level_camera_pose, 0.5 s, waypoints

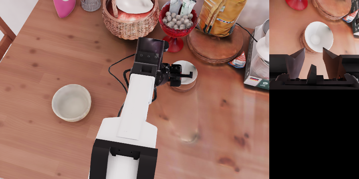R 107 667 387, 47 76 44, 88 -39 -27, 34. Camera 766, 0 89 45, 100 0 0
R527667347547576544588461473034

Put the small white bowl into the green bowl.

R529670354549581533587457476034
